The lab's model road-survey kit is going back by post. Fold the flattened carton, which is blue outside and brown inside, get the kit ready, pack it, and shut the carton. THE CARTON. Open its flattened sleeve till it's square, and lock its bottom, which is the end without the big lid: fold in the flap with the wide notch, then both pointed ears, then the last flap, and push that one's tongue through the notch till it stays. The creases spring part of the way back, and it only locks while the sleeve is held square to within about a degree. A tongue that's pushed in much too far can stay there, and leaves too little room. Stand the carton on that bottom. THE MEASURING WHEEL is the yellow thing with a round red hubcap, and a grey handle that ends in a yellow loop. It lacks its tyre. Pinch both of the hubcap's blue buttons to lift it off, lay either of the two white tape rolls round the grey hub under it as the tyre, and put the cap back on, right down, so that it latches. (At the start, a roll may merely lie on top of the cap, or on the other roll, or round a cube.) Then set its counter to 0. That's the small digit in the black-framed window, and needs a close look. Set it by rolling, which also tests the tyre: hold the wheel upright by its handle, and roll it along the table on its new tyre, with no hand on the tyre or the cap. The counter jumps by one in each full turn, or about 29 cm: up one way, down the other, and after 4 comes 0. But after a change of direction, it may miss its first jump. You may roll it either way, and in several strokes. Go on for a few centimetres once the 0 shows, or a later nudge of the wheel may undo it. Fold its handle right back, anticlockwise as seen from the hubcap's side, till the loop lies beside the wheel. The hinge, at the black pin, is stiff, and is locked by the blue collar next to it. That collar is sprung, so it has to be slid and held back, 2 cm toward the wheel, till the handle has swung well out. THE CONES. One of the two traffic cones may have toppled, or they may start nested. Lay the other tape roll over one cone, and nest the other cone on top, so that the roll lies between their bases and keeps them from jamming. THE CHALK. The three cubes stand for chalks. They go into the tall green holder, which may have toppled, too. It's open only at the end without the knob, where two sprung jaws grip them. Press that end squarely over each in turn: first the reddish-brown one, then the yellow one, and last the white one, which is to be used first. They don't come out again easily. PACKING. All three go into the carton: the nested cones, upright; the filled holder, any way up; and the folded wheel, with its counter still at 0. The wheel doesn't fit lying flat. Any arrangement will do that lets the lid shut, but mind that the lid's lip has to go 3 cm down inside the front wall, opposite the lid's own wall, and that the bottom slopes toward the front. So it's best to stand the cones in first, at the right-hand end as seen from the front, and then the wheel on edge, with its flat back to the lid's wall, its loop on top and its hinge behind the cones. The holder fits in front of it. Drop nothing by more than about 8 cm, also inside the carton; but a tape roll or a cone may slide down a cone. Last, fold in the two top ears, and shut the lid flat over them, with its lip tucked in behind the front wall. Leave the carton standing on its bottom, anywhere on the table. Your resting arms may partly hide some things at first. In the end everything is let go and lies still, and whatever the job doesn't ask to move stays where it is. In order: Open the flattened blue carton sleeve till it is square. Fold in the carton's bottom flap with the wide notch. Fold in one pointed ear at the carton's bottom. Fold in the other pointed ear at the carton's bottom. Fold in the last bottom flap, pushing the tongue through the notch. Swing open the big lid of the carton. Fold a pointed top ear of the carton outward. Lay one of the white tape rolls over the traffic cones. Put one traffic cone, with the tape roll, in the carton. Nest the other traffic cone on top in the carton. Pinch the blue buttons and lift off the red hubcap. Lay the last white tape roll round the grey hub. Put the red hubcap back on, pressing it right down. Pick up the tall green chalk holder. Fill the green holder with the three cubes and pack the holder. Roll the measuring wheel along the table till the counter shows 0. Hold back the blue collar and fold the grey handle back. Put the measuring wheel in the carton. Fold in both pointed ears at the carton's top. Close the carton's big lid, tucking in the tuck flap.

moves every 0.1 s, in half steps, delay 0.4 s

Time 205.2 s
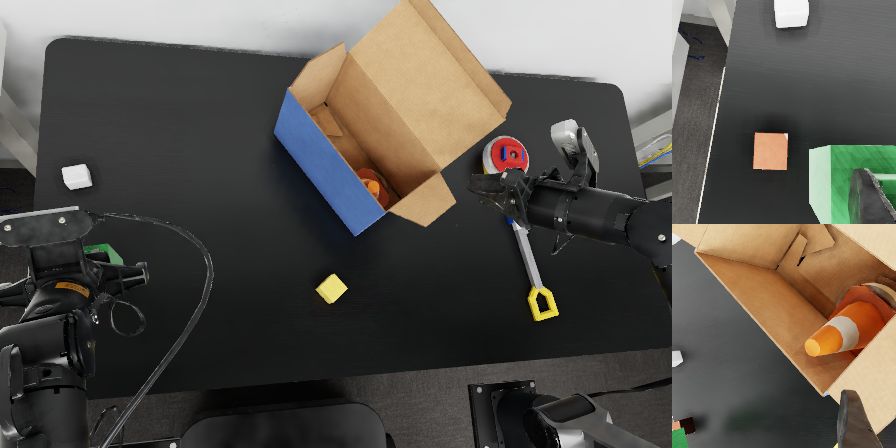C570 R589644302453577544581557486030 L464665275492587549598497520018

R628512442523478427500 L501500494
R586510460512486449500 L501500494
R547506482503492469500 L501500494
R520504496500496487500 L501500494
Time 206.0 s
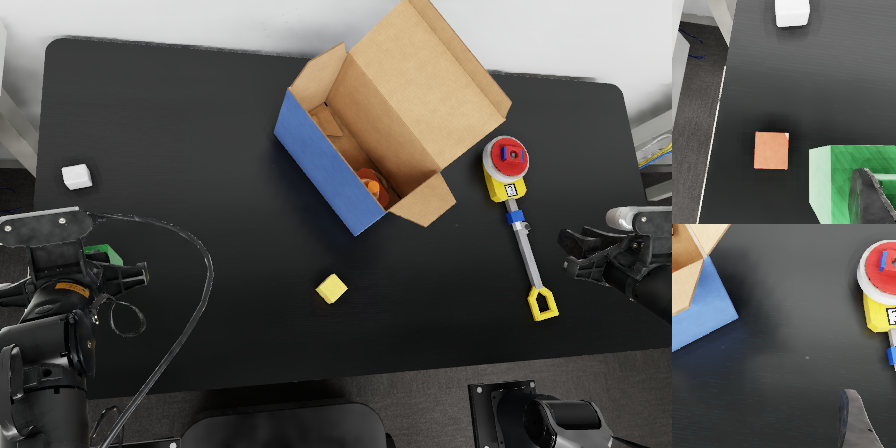C570 R622644288488578561599503515030 L464665275492587549598498520018

R506502501
R507502502
R507502502
R506502501
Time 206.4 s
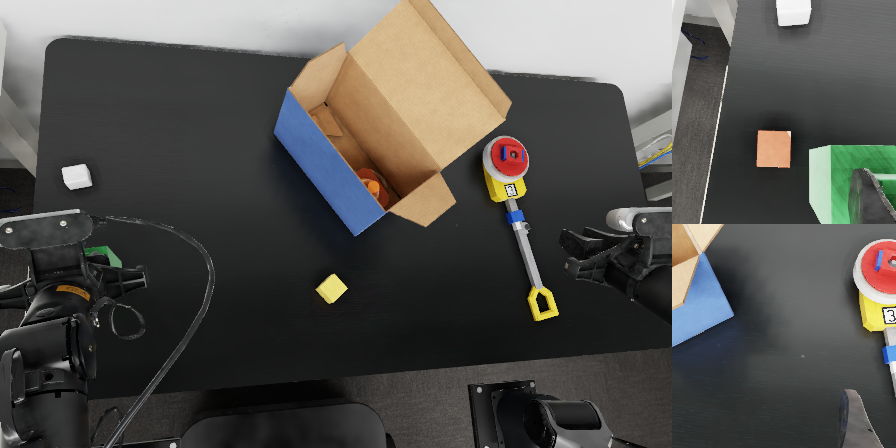C570 R623644288489579561599502515030 L464665274491587549598499520018

R506502501
R506502501
R507502502
R507502502
R506502501 L472500507
R506502501 L446500513500502500490
R506502501 L449500513
R507502502 L451498516501504502490
R507502502 L453498518
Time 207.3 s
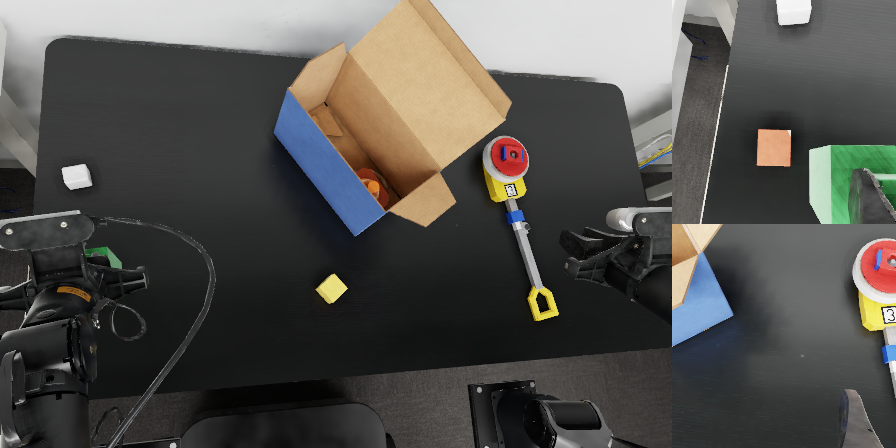C570 R623644288489579561599502515030 L464665274491587549598499520018

R506502501 L451498519
R506502501 L460498517
R506502501 L475498513
R506502501 L486498511
